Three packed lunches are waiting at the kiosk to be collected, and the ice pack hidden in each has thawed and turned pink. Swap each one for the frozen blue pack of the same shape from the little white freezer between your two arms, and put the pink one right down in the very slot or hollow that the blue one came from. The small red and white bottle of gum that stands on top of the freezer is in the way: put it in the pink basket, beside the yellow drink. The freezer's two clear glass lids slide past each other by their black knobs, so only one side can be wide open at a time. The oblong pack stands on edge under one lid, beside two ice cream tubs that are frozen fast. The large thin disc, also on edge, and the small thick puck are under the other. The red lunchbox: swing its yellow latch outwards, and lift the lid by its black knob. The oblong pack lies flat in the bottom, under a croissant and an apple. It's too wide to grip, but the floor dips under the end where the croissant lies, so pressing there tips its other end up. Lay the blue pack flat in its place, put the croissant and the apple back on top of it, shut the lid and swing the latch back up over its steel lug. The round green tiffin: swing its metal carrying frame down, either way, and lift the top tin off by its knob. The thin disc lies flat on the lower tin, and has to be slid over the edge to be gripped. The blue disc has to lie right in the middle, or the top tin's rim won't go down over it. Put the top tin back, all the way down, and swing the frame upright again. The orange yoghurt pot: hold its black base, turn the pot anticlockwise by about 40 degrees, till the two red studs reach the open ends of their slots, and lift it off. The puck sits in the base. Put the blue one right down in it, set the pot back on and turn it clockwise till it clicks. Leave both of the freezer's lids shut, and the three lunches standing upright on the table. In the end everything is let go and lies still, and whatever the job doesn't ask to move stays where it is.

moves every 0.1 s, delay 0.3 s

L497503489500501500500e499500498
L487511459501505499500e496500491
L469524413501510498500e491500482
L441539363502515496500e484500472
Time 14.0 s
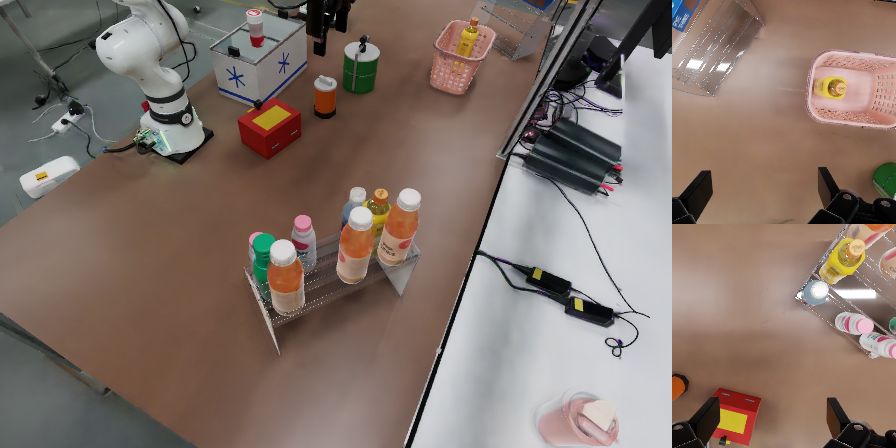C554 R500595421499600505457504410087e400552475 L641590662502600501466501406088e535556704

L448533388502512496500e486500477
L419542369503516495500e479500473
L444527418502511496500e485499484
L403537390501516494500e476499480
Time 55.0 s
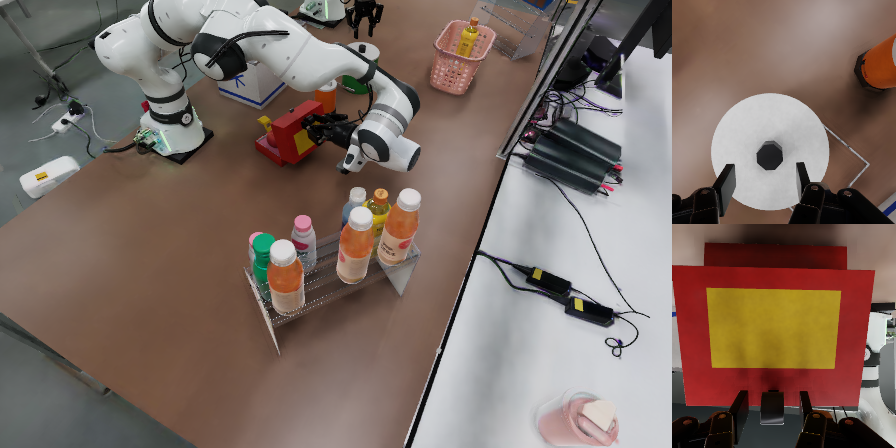C554 R486678472424518562437501422045e447605449 L532672586505599487409500459054e509551698

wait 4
R503500498 L500505499500498500500
R505501496 L500511497500497500500
R506501495 L500517496500497500500
R507502495 L501522496500497500500
R506503496 L501523496500497499500
R506503496 L501521496500497499500
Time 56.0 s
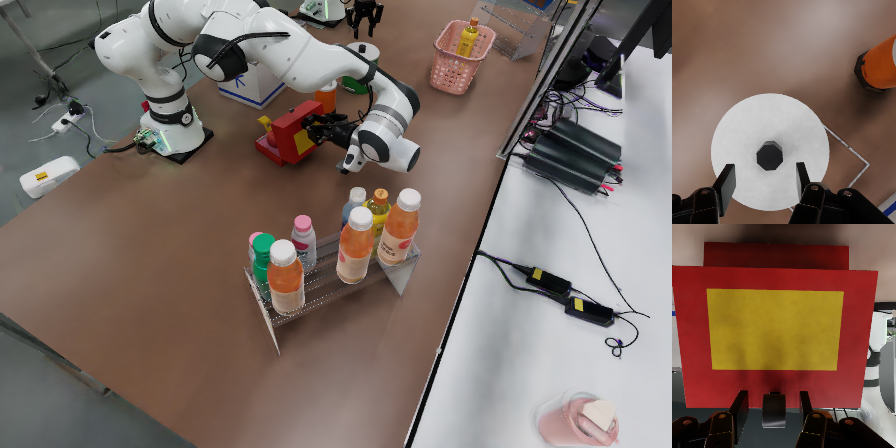C554 R486678472424517562437501422045e447606449 L532673586505599487409499459054e509551697

R505503497 L501518496
R505503497 L501515497
R505502497 L501514497
R505502497 L501514497
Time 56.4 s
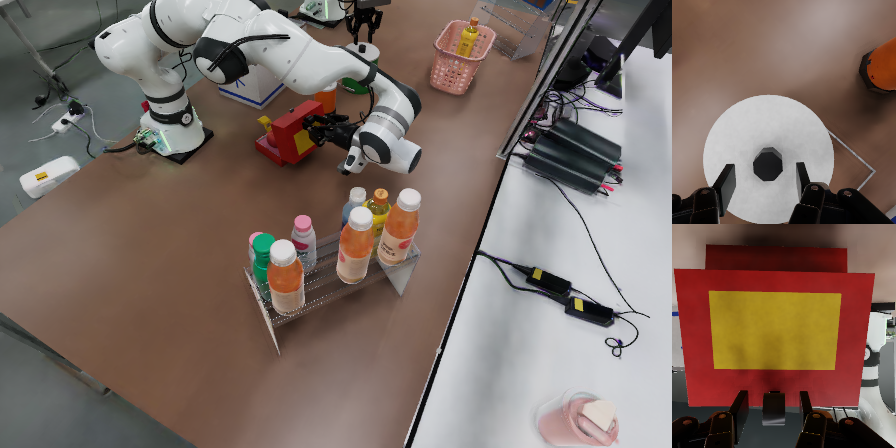C554 R487679471424517562437501423045e447607449 L532678585505599487409500458054e511552695

R504502498 L502512498
R504502498 L502510498
R503502499 L502507498
R503502499 L502505499
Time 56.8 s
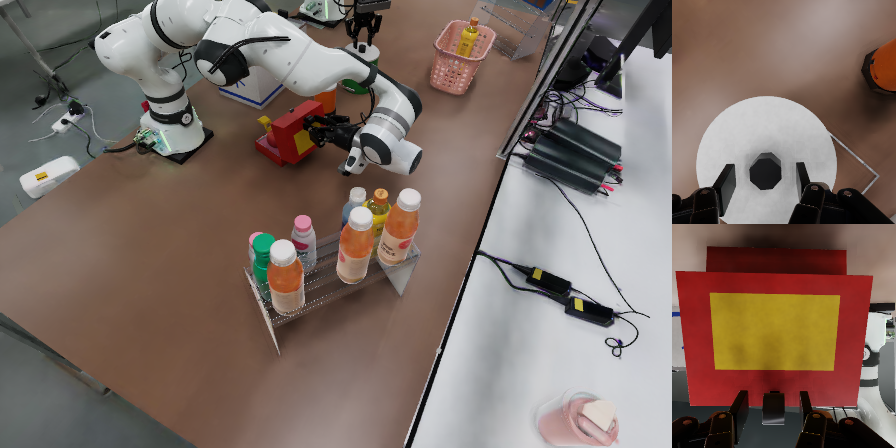C554 R487679471424517563437502423045e448608449 L532681585505599487409500458054e512553693

R503502499 L502504499
R502502499 L502504499
R502501500 L501504499
L501503499
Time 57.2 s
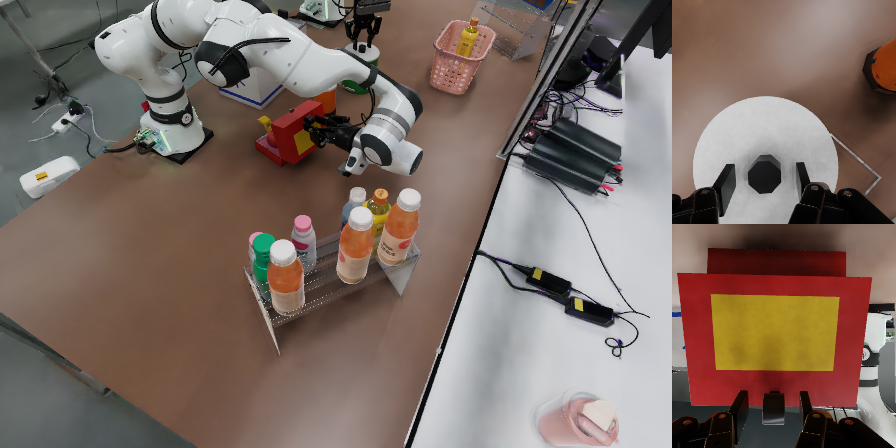C554 R488679470424517563436502423045e448609449 L532682585506599487409500458054e512553692

L501502499
hold
hold
hold
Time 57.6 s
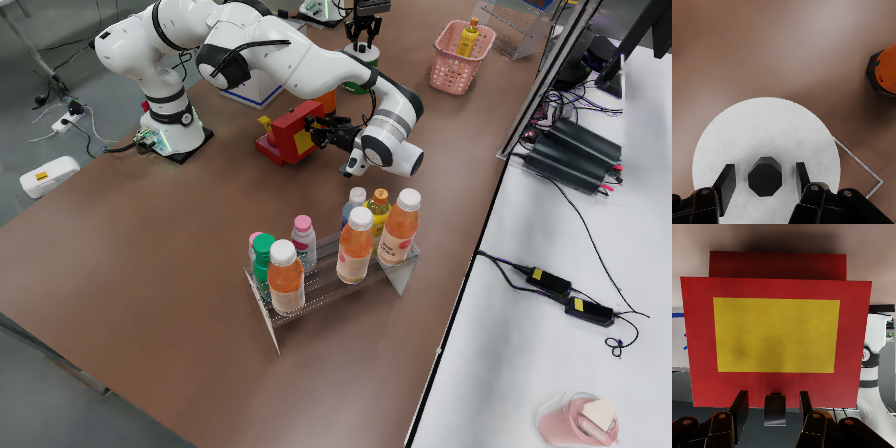C554 R488680470424517563437502423045e448610449 L533683585506599487410500456054e513553691

hold
L498499499
L499499499
hold
hold
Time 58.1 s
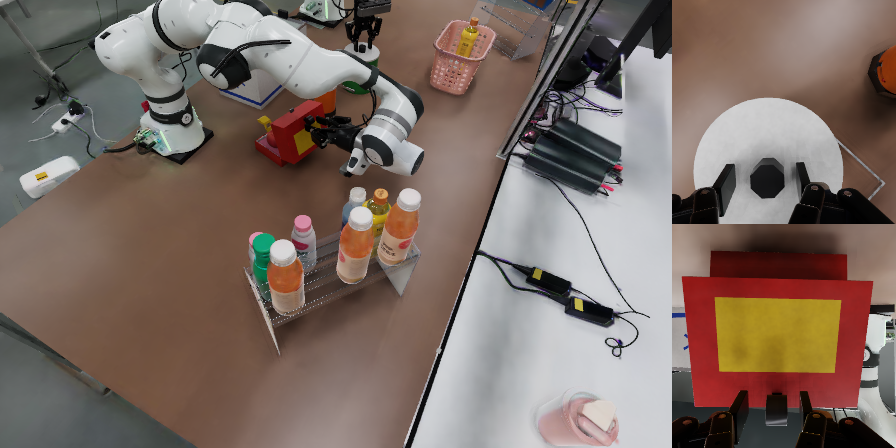C554 R488680471424517563437502423045e448610449 L533684585506599487410500456054e513554691

hold
R498499500495501494500
R497499501490501489500
R495498501485502483500
R489494501482501481500
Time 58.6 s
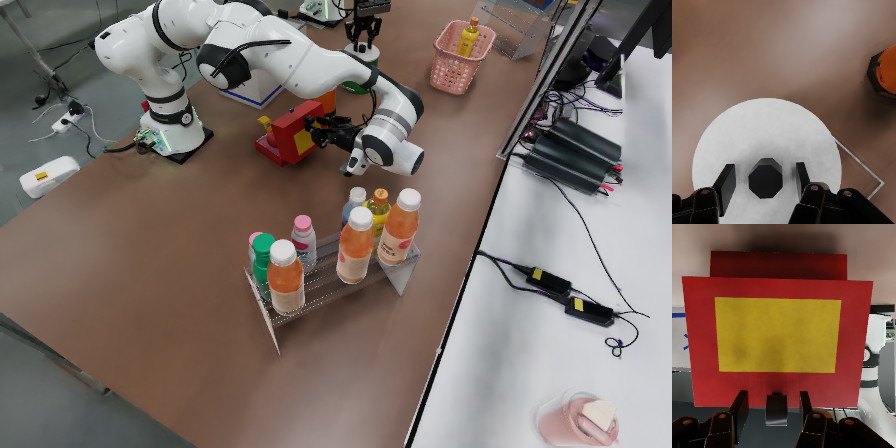C554 R489680471424518563437502423045e448608449 L533683584506599487410500456054e513554691

R484491500481500480500
R479491499481499479500
R478493500482499479500
R477496500482499479500
